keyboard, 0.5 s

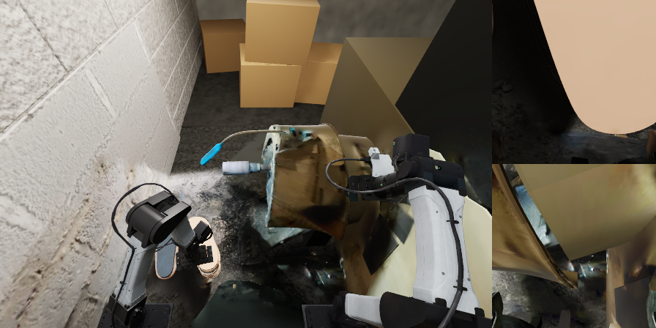R 362 522 355, 1 90 44, 100 0 -3, 98. L -179 978 297, 2 100 3, 97 -2 23, 98. Camera 1170, 2 75 66, 100 -3 0

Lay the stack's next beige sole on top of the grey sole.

L> d36 f14 s26 k2 q3
